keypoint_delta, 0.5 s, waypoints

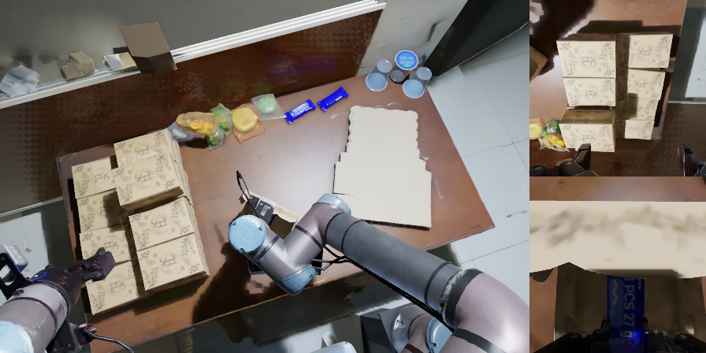R -15 1080 172, 7 98 16, 90 1 -43, 31. L -340 722 64, -15 88 46, -95 0 -31, 87. Camera 1146, 0 95 30, 100 0 0

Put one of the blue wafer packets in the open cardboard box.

R500514501500500498500500498
